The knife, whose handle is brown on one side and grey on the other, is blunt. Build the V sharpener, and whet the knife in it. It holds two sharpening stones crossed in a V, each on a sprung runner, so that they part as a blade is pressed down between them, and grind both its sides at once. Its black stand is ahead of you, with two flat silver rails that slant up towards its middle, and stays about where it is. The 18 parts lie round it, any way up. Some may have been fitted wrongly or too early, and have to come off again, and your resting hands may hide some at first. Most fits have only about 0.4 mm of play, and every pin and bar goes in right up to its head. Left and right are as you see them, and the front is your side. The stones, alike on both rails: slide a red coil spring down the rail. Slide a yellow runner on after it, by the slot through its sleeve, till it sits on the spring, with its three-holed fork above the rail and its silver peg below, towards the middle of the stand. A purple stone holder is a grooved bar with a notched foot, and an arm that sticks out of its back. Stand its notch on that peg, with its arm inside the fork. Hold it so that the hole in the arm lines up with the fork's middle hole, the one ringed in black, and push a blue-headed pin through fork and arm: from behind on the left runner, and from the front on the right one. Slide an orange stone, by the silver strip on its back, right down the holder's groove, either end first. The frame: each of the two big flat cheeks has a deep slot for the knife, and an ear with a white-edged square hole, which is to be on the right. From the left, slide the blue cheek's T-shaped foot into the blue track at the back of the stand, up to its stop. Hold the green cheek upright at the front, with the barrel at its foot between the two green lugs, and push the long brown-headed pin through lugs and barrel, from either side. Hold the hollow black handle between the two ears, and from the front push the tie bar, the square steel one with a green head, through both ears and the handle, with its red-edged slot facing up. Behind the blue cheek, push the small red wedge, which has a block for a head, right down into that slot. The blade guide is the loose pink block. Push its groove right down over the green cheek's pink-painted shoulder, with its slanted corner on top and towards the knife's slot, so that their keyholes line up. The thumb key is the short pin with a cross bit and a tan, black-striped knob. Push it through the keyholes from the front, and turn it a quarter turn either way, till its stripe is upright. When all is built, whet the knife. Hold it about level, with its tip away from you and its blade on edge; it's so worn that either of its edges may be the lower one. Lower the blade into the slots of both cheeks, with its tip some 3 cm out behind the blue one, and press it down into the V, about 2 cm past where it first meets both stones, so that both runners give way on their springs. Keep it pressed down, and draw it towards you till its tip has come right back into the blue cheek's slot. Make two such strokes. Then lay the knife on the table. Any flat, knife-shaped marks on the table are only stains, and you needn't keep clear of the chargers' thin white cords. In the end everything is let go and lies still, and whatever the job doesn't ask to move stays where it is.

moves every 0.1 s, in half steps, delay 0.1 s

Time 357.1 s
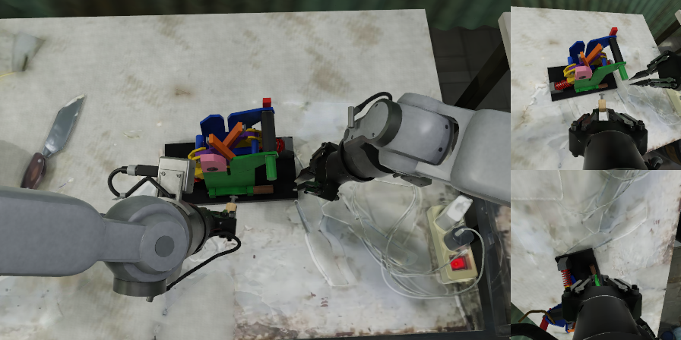C569 R518726329457589514474503404013e617613278 L489713314524589538597481483016e403585282

R498588524501530508500 L480520535513472520490
R499576518499522506500 L488516536511480516490
R498550510499514504500 L488508533508486512490e517542529
R501534506500510502500 L495508519503492507490e490552523
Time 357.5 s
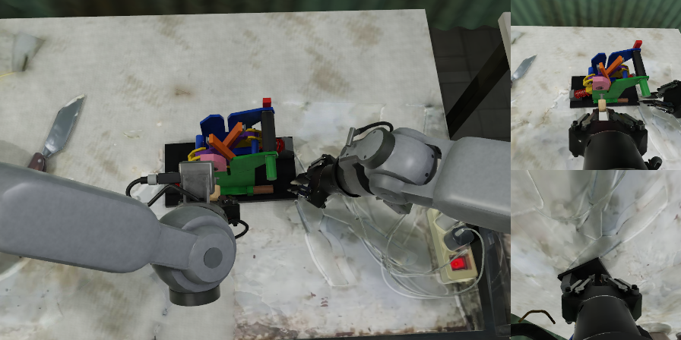C569 R518742334456587523455501411013e616624281 L483715322502586550600497501016e413591292

R499516504 L501506506
R500508500 L502504500
hold
hold
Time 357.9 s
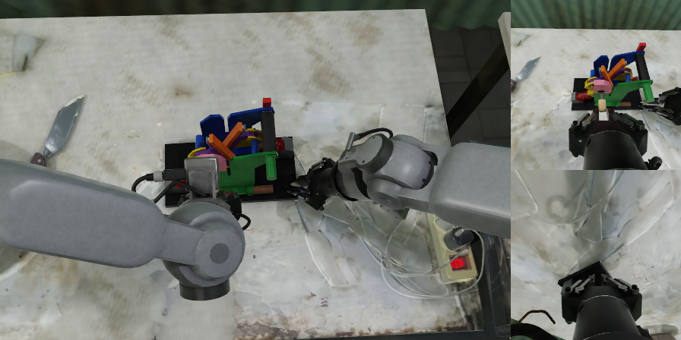C569 R518745334456586525452500412013e616627281 L483716324499586551600499504016e412597294

R500508500 L498502500496500501490
R500516500 L498502502492500501490
R500520500 L499502506490500500490e464540498
R502518500 L501502508492500501490e460552499
R502514498 L504504503494500497490
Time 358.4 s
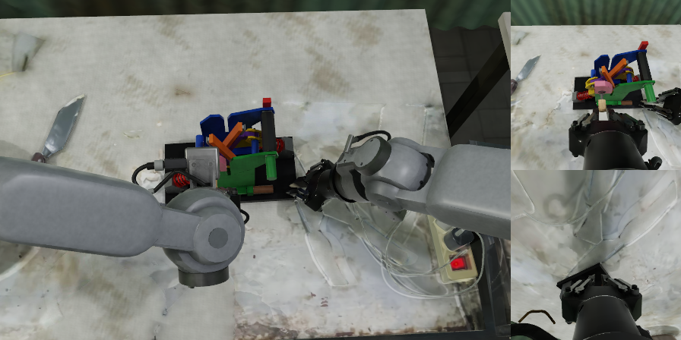C569 R517748335455586525452500412013e615628282 L482716325498589546600500503016e408600294

R502510500
R502508498 L500502500e480538501
R505506497 Le477546502
R505506497 L501506496
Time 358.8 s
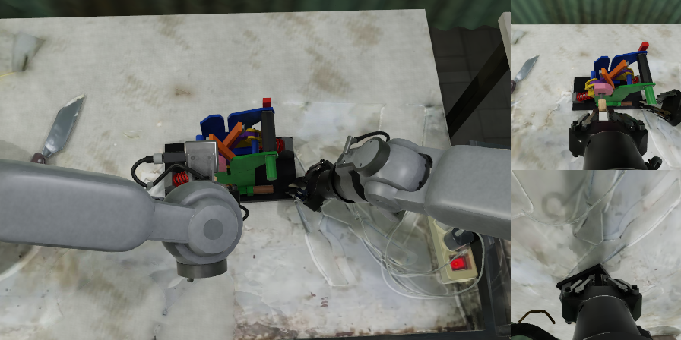C569 R517749335455586525452500412013e615628283 L483716325499589545600499503016e404606294

R505506497 L500502500
R505506497 L500500502
R505506497 Le491526503
R505506497 L502500500e489532502
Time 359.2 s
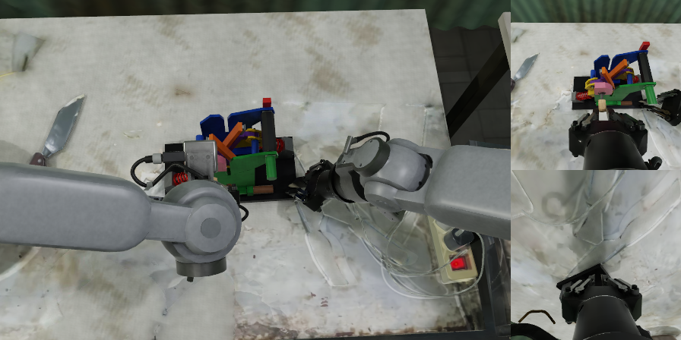C569 R517749335455586525452500412013e615628283 L483716325499589545600499503016e402609294

R505506497 L502502500
R505506497 L502502502
R505506497 L499502504
R505506497 L499502504
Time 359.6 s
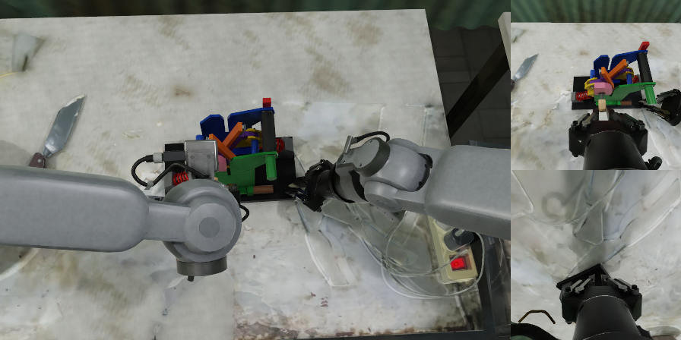C569 R517749335455586525452500412013e615628283 L483717325500590545600499503016e401613294

R505506497 L499500504
R505506497 L499500504e496514501
R505506497 L499500504e496514501
R505506497 L499500504
